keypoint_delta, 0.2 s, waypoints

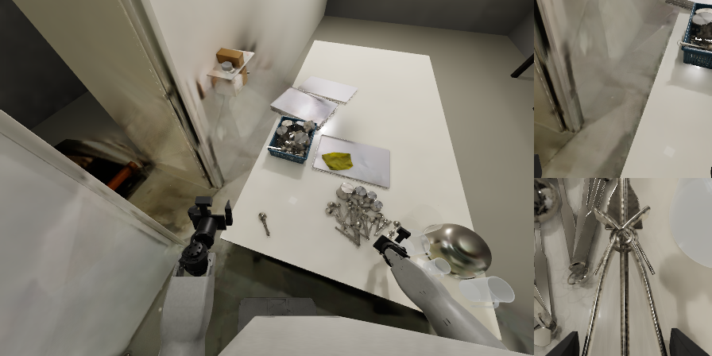R 539 892 219, 40 82 41, 72 -1 -69, 49. L -185 603 290, 1 36 93, 100 1 -2, 89. Base. Camera 967, 0 84 55, 100 1 0

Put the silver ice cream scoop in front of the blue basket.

R488481501529499474469500532 B500500500
